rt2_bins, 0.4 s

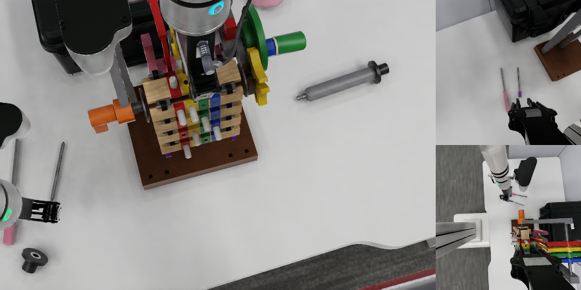R 378 19 273, 2 4 -100, 100 0 2, 23. L 348 251 59, 17 -7 -98, -36 -93 0, 28. Camera 110 69 822, 32 -9 -94, -27 -96 0

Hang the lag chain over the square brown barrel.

0 128 128 125 128 128 128 218 128 128 128 128 128 128 136
